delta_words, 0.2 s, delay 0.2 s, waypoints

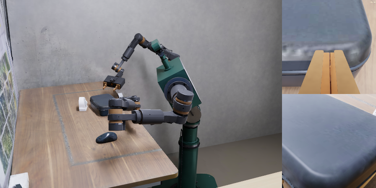R -232 704 2033, -28 20 -94, -96 -10 27, 72. L -148 711 1779, -42 40 81, 89 0 46, 0. Base. Camera 807, 0 34 94, 100 0 0

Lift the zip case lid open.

R down 10 close 1 L down 8 tipaway 0 B500500500
